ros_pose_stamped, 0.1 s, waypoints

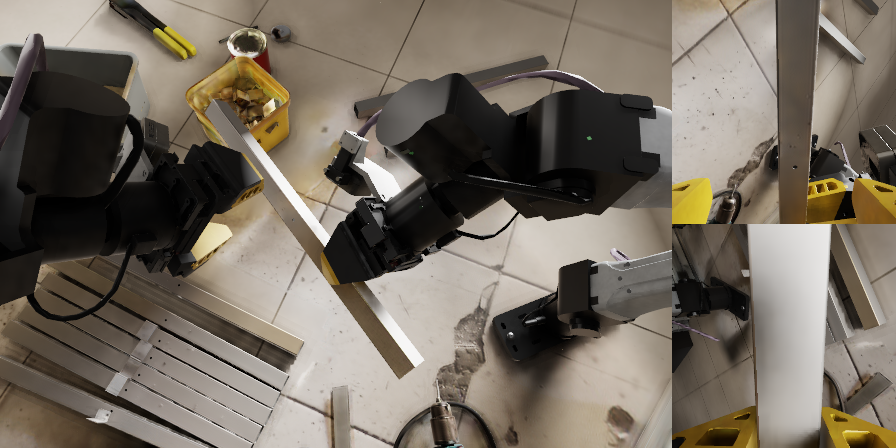R 123 -79 239, -3 73 -68, 14 -67 -73, 22. L 209 4 276, 16 -70 -69, 20 -67 72, 64. Camera 0 -12 683, 36 -17 -92, -36 -93 3
right_pose: {position: {x: 0.1232, y: -0.0791, z: 0.2393}, orientation: {x: -0.914, y: -0.071, z: -0.013, w: 0.400}}
right_gripper: {position: 0.0224}
left_pose: {position: {x: 0.2090, y: 0.0040, z: 0.2756}, orientation: {x: 0.912, y: 0.124, z: 0.032, w: 0.389}}
left_gripper: {position: 0.0636}

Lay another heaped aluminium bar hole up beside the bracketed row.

right_pose: {position: {x: 0.1294, y: -0.0777, z: 0.2317}, orientation: {x: -0.921, y: -0.077, z: -0.031, w: 0.382}}
right_gripper: {position: 0.0000}
left_pose: {position: {x: 0.2219, y: -0.0127, z: 0.2619}, orientation: {x: 0.916, y: 0.128, z: 0.050, w: 0.377}}
left_gripper: {position: 0.0648}
